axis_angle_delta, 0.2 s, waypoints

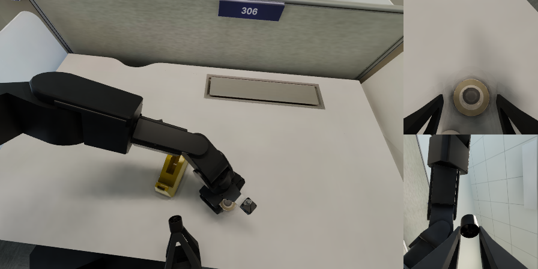R 405 30 188, 20 80 57, -14 -55 82, 23. L 550 46 30, 18 -46 -87, -93 -36 0, 67. Camera 452 38 549, 20 40 -89, 91 -41 2

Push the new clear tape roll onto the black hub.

right position: 0.0 0.0 0.0; gripper: 1.8
left position: -0.1 0.0 -1.0; rotation: 0.56 0.73 -0.38 0.6; gripper: 6.8
